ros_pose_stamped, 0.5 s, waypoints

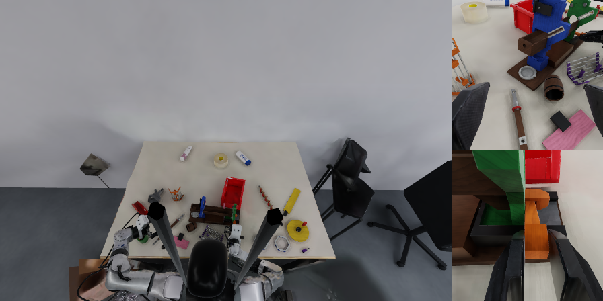R 310 -78 32, 94 0 -35, -4 -99 -11, 16. L 255 274 167, 58 -75 -32, -79 -62 1, 81. Camera -49 -47 1061, 65 3 -76, 6 -100 1
right_pose: {position: {x: 0.3101, y: -0.0780, z: 0.0321}, orientation: {x: -0.821, y: 0.045, z: -0.568, w: 0.034}}
right_gripper: {position: 0.0156}
left_pose: {position: {x: 0.2548, y: 0.2745, z: 0.1674}, orientation: {x: 0.732, y: -0.353, z: 0.522, w: 0.260}}
left_gripper: {position: 0.0814}

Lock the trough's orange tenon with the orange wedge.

right_pose: {position: {x: 0.3235, y: -0.0793, z: 0.0339}, orientation: {x: -0.820, y: 0.047, z: -0.569, w: 0.035}}
right_gripper: {position: 0.0000}
left_pose: {position: {x: 0.2547, y: 0.2744, z: 0.1672}, orientation: {x: 0.732, y: -0.353, z: 0.522, w: 0.260}}
left_gripper: {position: 0.0824}
